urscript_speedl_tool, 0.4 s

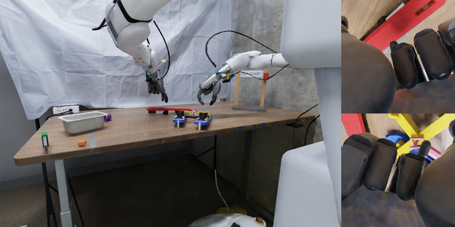R 195 141 968, 6 99 15, 94 0 -33, 31, tips -70 -145 220, -69 -184 220, -31 -144 124, -10 -148 122, 4 -150 111. L -45 131 1018, 14 99 5, -30 0 95, 66, tips -61 124 229, -59 203 230, -23 143 133, -3 147 129, 11 154 117. Camera 228, 0 20 98, 100 0 0

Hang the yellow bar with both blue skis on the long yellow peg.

speedl(in_tool([0.041, -0.116, 0.028, 0.00, 0.00, 0.00]), a=5) # right
rq_move(163) # right
set_thumb([0.000, 0.000, 0.000]) # right
set_index([0.000, 0.000, 0.000]) # right
set_middle([0.000, 0.000, 0.000]) # right
set_ring([0.000, 0.000, 0.000]) # right
set_little([0.000, 0.000, 0.000]) # right
speedl(in_tool([0.000, 0.000, 0.000, 0.00, 0.00, 0.00]), a=5) # left
rq_move(71) # left
set_thumb([0.000, 0.000, 0.000]) # left
set_index([-0.001, 0.002, 0.000]) # left
set_middle([0.000, 0.000, 0.000]) # left
set_ring([0.000, 0.000, 0.000]) # left
set_little([0.000, 0.000, 0.000]) # left
